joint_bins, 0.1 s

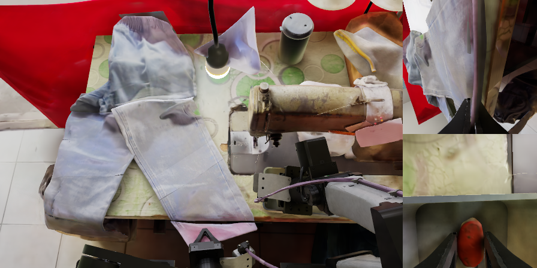R joints 13 85 19 -9 -15 -73, 202 -127 26, 20 32 -93, 98 -7 19, 23. L joints -102 103 35 -47 -48 -29, 92 48 72, 79 12 -60, -60 -4 -80, 2. Camera -2 3 859, 39 7 -92, 3 -100 -6

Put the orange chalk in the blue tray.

128 129 128 129 128 128 34 126 136 130 130 128 126 0
